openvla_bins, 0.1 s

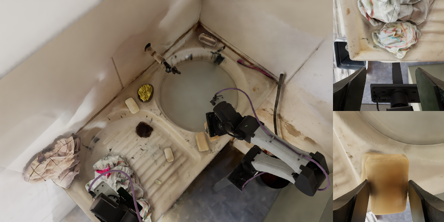R 201 75 1169, -34 -9 94, 92 -24 31, 49. L -148 353 935, -30 9 95, 69 -67 27, 66. Camera 1214, 0 -37 -93

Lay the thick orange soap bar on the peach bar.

119 136 128 125 131 121 115 128 128 128 128 128 128 193
